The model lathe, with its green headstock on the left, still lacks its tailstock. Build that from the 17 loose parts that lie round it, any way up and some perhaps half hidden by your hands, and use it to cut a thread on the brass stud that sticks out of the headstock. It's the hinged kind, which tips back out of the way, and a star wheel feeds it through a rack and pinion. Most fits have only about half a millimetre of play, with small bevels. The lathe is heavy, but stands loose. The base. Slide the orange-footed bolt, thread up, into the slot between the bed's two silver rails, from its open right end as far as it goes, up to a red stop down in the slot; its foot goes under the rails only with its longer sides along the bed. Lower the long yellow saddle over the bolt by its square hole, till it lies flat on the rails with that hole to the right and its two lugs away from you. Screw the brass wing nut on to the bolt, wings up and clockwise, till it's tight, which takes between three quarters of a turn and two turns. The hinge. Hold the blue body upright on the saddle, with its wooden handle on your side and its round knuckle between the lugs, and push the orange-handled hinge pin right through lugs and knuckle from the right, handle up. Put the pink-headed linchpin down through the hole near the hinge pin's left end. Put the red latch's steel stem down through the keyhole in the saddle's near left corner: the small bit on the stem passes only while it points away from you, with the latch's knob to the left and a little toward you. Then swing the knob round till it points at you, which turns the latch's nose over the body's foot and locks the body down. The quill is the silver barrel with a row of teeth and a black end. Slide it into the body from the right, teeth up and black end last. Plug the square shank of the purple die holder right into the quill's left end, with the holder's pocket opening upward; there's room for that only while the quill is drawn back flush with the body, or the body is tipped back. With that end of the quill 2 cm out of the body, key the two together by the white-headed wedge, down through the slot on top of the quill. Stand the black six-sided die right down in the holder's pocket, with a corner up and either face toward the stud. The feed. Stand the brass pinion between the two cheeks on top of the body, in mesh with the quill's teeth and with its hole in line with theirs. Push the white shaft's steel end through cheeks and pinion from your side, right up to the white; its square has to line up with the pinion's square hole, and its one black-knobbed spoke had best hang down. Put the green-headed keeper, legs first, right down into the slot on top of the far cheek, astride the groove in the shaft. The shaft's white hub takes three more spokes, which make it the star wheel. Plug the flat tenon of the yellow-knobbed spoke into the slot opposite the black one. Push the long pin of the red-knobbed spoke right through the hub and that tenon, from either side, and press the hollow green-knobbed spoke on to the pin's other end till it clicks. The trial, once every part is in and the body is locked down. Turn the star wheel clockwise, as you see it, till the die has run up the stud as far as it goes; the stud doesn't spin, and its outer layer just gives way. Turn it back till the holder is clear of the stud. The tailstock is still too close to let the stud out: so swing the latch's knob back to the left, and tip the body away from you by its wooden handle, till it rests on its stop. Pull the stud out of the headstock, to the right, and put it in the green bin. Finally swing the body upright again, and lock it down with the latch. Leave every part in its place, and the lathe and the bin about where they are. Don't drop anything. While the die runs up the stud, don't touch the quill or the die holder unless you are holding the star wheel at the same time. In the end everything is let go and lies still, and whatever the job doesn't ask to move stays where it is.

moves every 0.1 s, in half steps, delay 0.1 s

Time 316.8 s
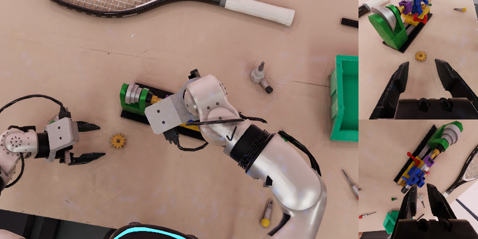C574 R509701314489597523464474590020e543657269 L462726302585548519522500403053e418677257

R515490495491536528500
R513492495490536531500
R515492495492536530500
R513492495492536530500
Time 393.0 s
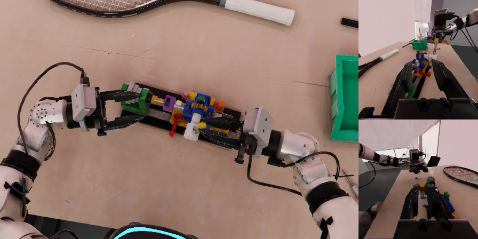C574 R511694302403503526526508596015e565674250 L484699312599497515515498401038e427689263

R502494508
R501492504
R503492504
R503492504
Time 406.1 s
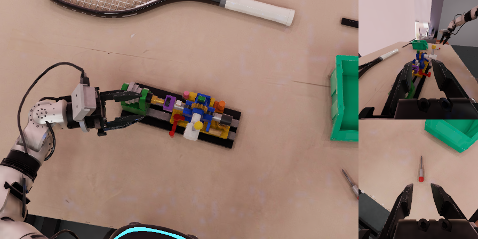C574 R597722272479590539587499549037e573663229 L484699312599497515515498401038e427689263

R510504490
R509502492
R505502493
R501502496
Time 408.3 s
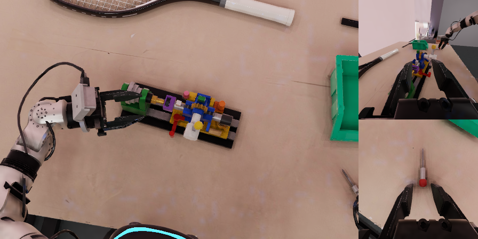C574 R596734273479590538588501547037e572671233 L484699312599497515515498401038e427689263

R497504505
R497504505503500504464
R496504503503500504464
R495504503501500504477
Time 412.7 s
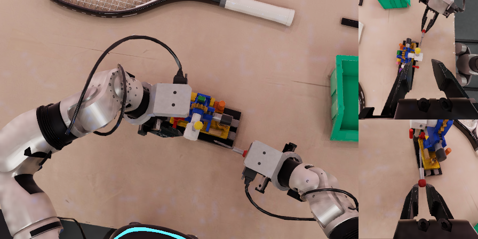C574 R534720294446572544542478588014e572667236 L503693302563577493490499401038e441662282

R480476522514492499490
R484474520512494500490
R484472520512496500490
R484472522512498498490
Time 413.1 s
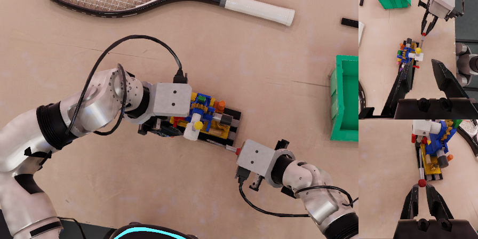C574 R532720295445571543539477589014e572668237 L503693302563577493490499401038e441662282

R480472520512498498490
R486474519510498498490
R491476516510498500490
R495476515510498500490
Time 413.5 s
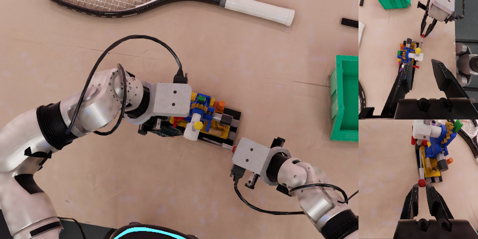C574 R530720296445572543539476589014e572668238 L503693302563577493490499401038e441662282

R495476515510498500490
R495476515510498500490
R495476515510498500490
R496480511508498500490
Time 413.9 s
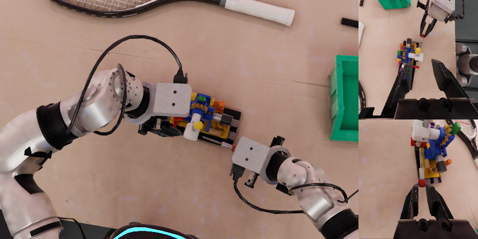C574 R530718297445571545539474589014e572668238 L503693302563577493490499401038e441662282

R497486507
R501492504
R502496502
hold
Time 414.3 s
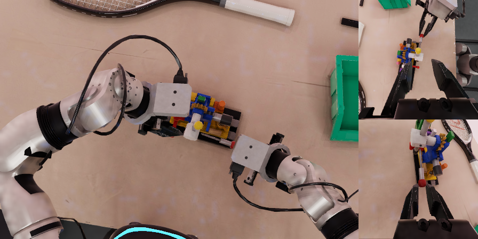C574 R529717298444569546538472588014e572667238 L503693302563577493490499401038e442662282

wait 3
R495500503
R491500506500500502490
R491502504
R494502501
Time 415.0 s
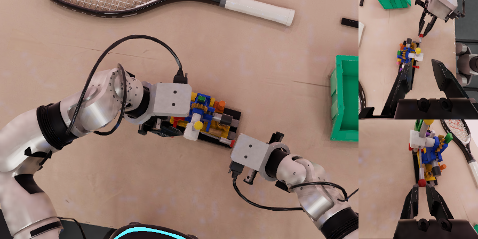C574 R528716298444569546538472588014e571667239 L503693302563577493490499401038e442662282

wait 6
R498502500
R496500503
R495500503
R495498503
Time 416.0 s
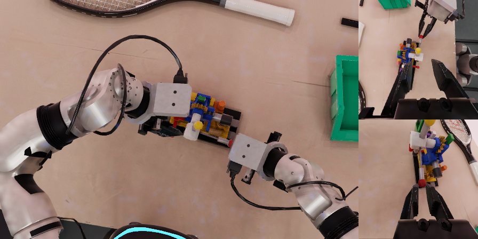C574 R528717298444569546538472588014e571668239 L503693302563577493490499401038e442662282

R494496501
R492496502
R490494502
R488494502
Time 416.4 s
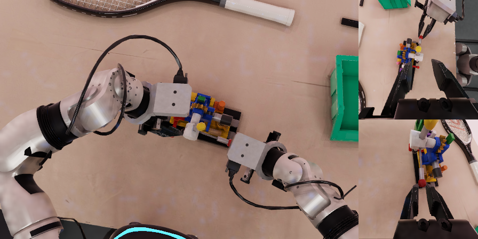C574 R528717299445570546538472588014e571668240 L503693302563577493490499401038e442662282

R487494505
R483492506
R481490506
R481488506
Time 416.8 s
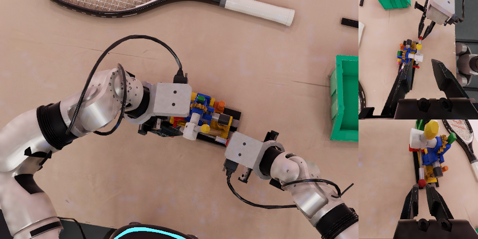C574 R527717299446571545538473588014e571668241 L503693302563577493490499401038e442662282

R479488506505498503490
R475486507505496505490
R471484508505496505490
R500500500500500500490
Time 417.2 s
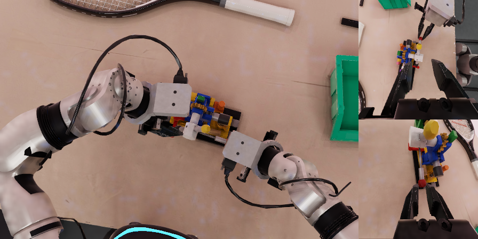C574 R527718299448572545539473588014e571668241 L503693302563577493490499401038e442662282

R500500500
hold
hold
hold
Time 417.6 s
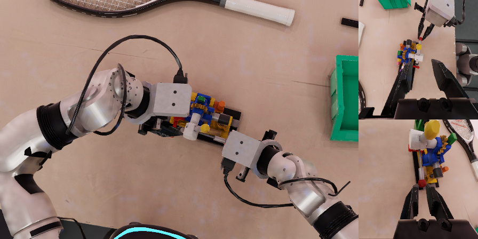C574 R526717299447571546539473588014e571668241 L503693302563577493490499401038e442662282

hold
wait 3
R500498500500500498490
R502496498
R504494497498502498490
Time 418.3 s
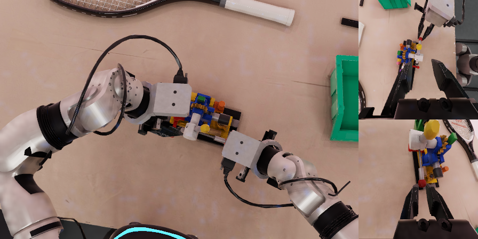C574 R526717299447572545539473588014e571668241 L503693302563577493490499401038e442662282

R504494497
R502492498498504498490
R502490498
R502492498
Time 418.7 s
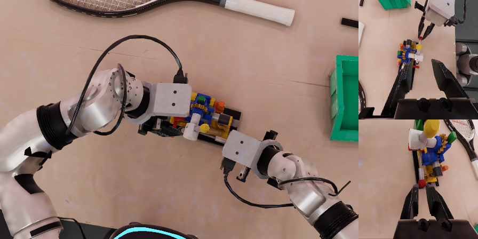C574 R527717299449573545540473588014e571667241 L503693302563577493490499401038e442662282

R500494500
R500494502
R500494502
R498494500
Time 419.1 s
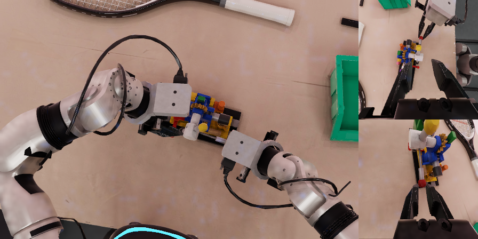C574 R527717299449573545540473588014e571667241 L503693302563577493490499401038e442662282

R500496500
hold
hold
hold
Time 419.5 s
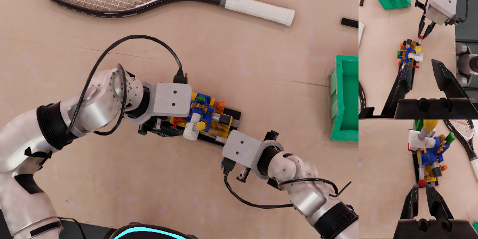C574 R527716299449573546540473588014e571667241 L503693302563577493490499401038e442662282

hold
hold
R498500500500500502490
R496500501501500504490
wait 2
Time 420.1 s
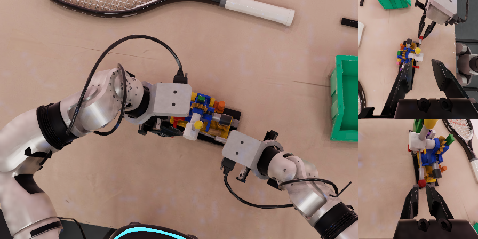C574 R527716299448572546540473588014e571667241 L503693302563577493490499401038e442662282

hold
R498504500
R496502501
R496502501
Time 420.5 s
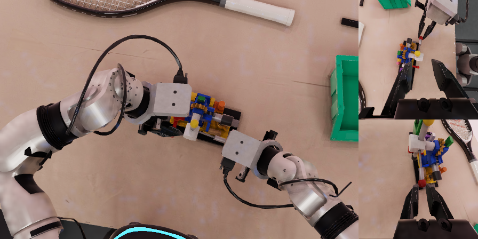C574 R526716299448572546540473588014e571667241 L503693302563577493490499401038e442662282

R496500501
R495500503
R495500503
R493498504
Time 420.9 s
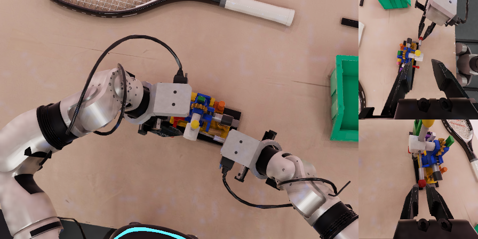C574 R526716299448572546541474587014e571667241 L503693302563577493490499401038e442662282

R494498501
R495498503
R493498504
R493498504
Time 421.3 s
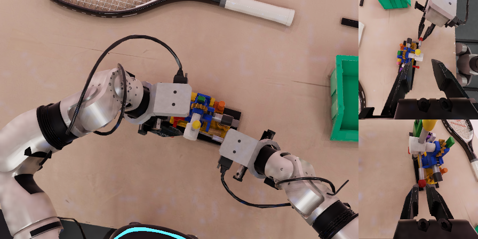C574 R525716299448572546541474588014e570668242 L503693302563577493490499401038e442662282

R493498504
R495496503
R493496504
R492496502
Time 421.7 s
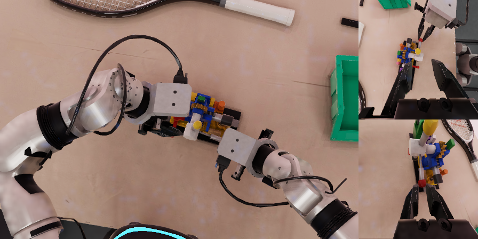C574 R524716299448572546541474588014e570668243 L503693302563577493490499401038e442662282

R493496504
R493496504
R495498503
R496498501
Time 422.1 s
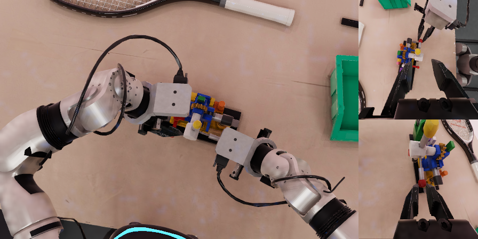C574 R523715300448572546541474588014e570668243 L503693302563577493490499401038e442662282

hold
hold
hold
hold
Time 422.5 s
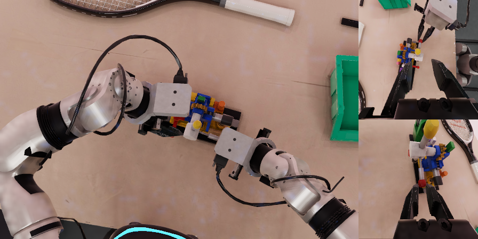C574 R523715300448572546541474587014e570668243 L503693302563577493490499401038e442662282

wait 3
R498500502
R495500503
R492498502
R494500501
R494500501
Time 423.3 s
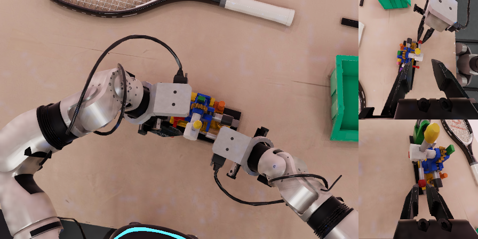C574 R522715300448572546541473587014e570668244 L503693302563577493490499401038e442662282

R490498502
R491498504
R490498502
R490498502
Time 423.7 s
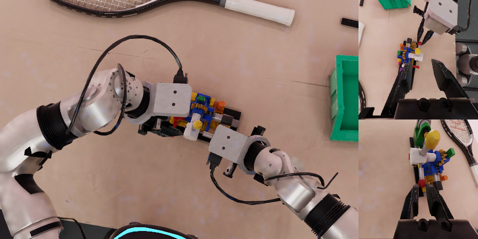C574 R520715301448572546540473587014e569668245 L503693302563577493490499401038e442662282

R490498502
R490498502
R490498502500498500490
R492498502
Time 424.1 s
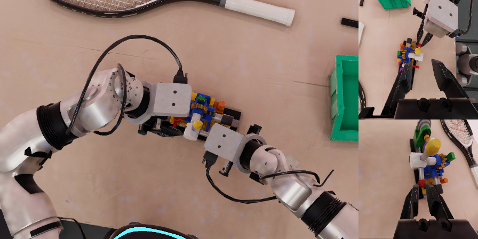C574 R519714301448572546541473587014e568668246 L503693302563577493490499401038e442662282

R492496502502498502490
R494498501
R496498501
R496498501
R496498501
R496498501
R496498501
R496498501
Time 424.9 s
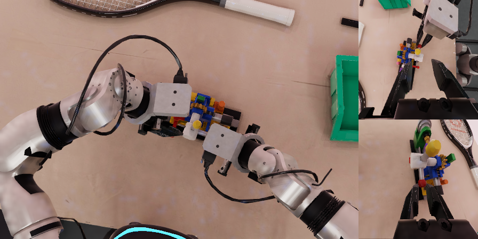C574 R518714301448572546540473587014e568669247 L503693302563577493490499401038e440662282

R496498499
R496498499
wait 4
L474512501502486498500
L445524503503474495500
L449520498501476494500
L454516497505478493500
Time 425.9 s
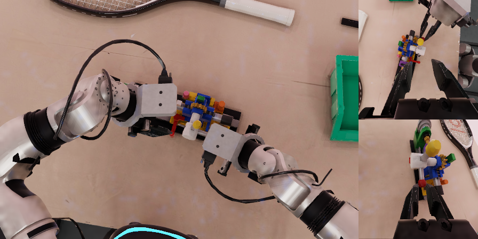C574 R518714301448571546540473587014e568669247 L497696303564577500501500400038e436664279

L449520500504472491500
L455518499505476493500
L459512498506478491500
L449518502506474491500
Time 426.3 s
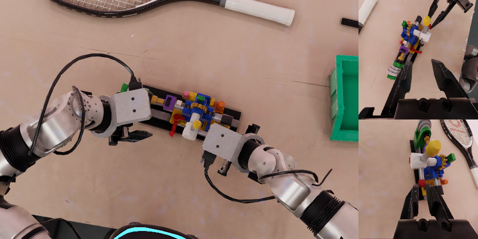C574 R518714301448571546540473587014e568669247 L487700304565575513518502402038e426666271

L453516501505476493500
L460512502506478491500
L452516504506474489500
L456516503504476491500
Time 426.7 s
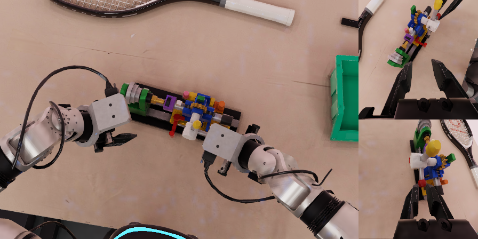C574 R518714301448571546540473587014e568669247 L476706304563573526535503406038e420664262

L460510504508476488500
L452516506508472488500
L454516503504476491500
L459510508508476488500
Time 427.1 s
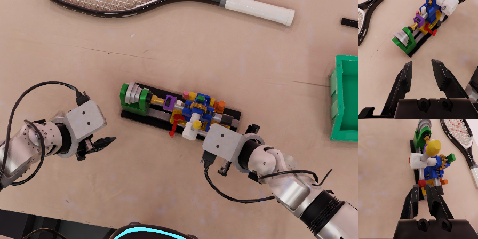C574 R518714301447571546540473587014e568669247 L467709304561569538549504413038e417658255

L444520507506470489500
L447522502503474493500
L448520506504472491500
L436528505502468491500
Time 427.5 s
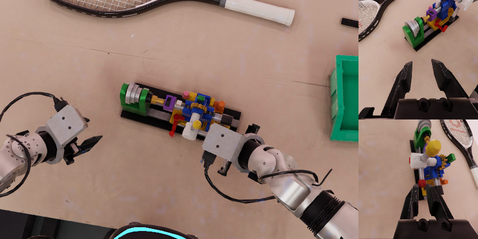C574 R518714301447571546540473587014e568669247 L460712305559564549561504421038e417654252

L439528502499472494500
L437528502501470494500
L429532502503466493500
L436530498501470496500
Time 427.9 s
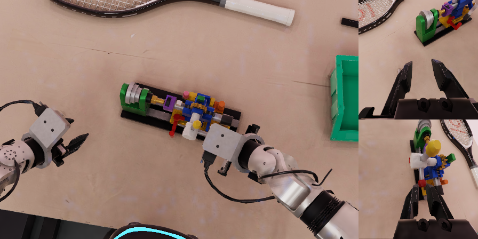C574 R518714301447571546540473587014e568669247 L450716306552561560574503433038e417654252

L439526500501472496500
L440526498499474496500
L438530496497472496500
L452524495498478498500
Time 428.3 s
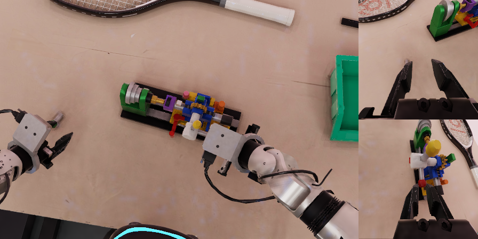C574 R518714301447571546540473587014e568669247 L443719307546558567582501442038e416656251

L458520494498482500500
L462520493498484500500
L464520493496484501500
L468520492496486501500
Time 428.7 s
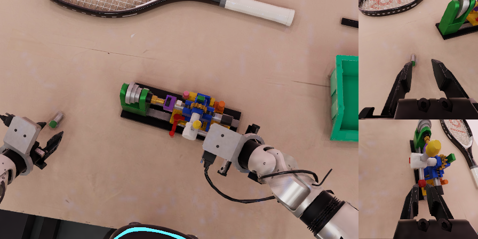C574 R518714301447571546540473587014e568669247 L437722308541556572587500451038e416658251

L469518490496488501500
L469518490496488501500
L469516490496488501500
L472516491496490501500
